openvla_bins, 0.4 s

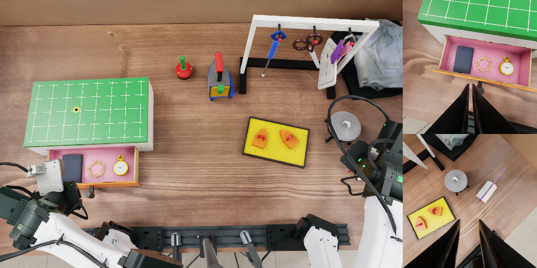R 396 61 710, 34 -7 94, 74 64 -22, 30. L -357 142 767, -14 -21 97, 97 -21 10, 6. Camera 903, 0 -32 -95

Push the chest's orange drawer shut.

128 128 128 128 128 128 79 114 155 155 137 126 121 0
